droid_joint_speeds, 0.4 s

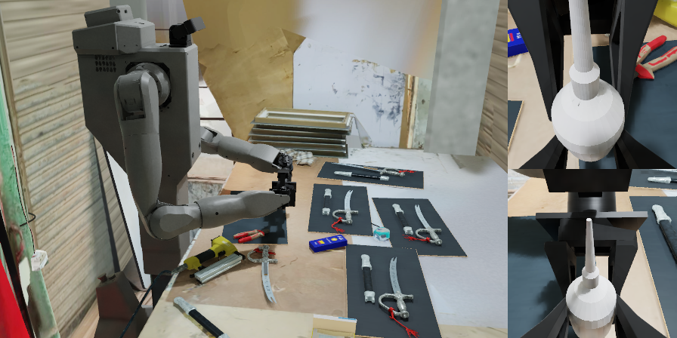R joints -9 -19 33 93 -2 -12 60, 463 93 122, 0 93 -36, 100 0 -1, 35. L joints 4 35 -24 -94 6 4 68, 463 109 86, 0 -87 -50, -100 0 0, 36. Camera 540 -1752 914, -10 93 -34, 99 11 0

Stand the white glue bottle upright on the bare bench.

[-0.01, -0.01, 0.02, 0.02, 0.00, -0.04, 0.00, 0.29, 0.00, -0.01, 0.01, 0.00, 0.01, -0.01, 0.01, 1.00]
